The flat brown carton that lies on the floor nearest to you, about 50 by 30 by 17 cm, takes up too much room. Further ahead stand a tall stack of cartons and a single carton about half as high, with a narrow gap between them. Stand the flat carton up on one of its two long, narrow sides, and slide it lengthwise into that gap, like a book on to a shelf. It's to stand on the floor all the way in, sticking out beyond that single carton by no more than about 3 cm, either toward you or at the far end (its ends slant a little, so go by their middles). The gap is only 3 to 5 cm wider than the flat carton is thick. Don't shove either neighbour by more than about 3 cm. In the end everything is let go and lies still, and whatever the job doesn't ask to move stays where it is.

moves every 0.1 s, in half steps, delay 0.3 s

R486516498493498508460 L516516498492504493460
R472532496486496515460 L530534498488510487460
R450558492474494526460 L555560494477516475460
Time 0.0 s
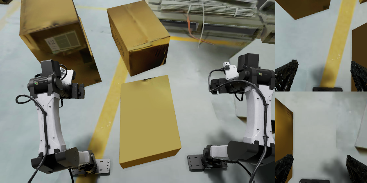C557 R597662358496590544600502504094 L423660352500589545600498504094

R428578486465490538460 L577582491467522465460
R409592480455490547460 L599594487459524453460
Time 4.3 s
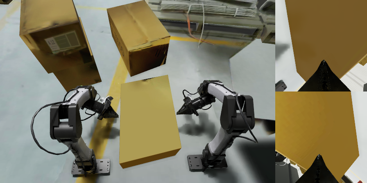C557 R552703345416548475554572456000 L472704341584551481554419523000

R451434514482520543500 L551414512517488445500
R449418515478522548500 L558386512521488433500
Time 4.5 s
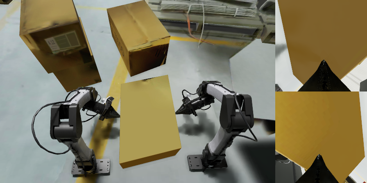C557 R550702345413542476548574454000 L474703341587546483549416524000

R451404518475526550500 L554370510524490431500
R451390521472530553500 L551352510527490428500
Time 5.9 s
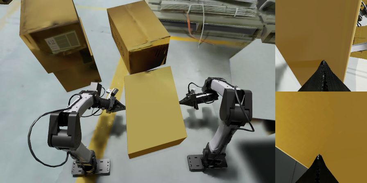C557 R555697360405529493528575440000 L482699352591540500540410485000

R465404575508512539500 L608370526599558428500
R459402569510510537500 L608366526603560430500
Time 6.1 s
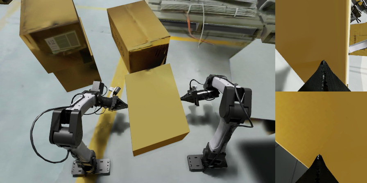C557 R557697366404529497525577441000 L485700355592539501538411476000

R454402563511508536500 L605368532606558435500
R450402557511504536500 L603374539612552440500
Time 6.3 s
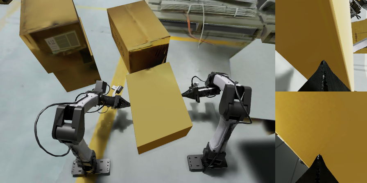C557 R560697373404528501523579444000 L488702359593536501534412467000

R443408551510500535500 L602382542617546447500
R438416548510498535500 L603388543619540453500
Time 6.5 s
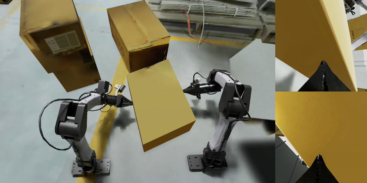C557 R562696379404528505522582447000 L492703362596529498526412459000

R435424533506496535500 L600392546615534461500
R428426527506494535500 L597396548612526468500
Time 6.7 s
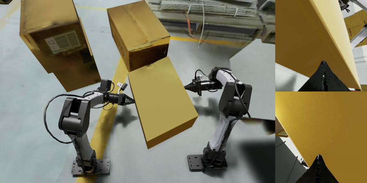C557 R565695385404528508521585451000 L495703365597523496518415450000

R421428513496494535500 L589402541604520473500
R416432500489492535500 L581408533598518475500
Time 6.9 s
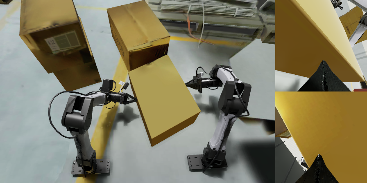C557 R567695390405528511520587455000 L498703367598517494510420441000

R412450485480488530500 L572428531586510482500
R412472478472486526500 L569448534578504488500
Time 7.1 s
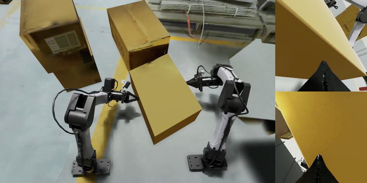C557 R569697394405528513520588457000 L500703370599514492506425434000

R426492477471488518500 L558468532564500496500
R439506478475488510500 L547488527549496499500
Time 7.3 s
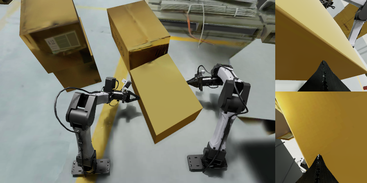C557 R570698395405528514520588457000 L501703371599513491503429430000

R463514490484492505500 L534494520542498499500
R487524502488496501500 L523500515534498500500
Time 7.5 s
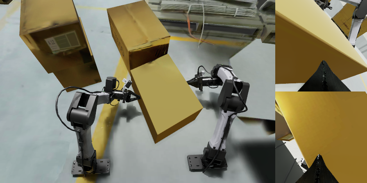C557 R571699396405527514518587455000 L502703371599512491501432427000

R507526512496500498500 L516502508530498498500
R525526524503504498500 L507504502525500497500
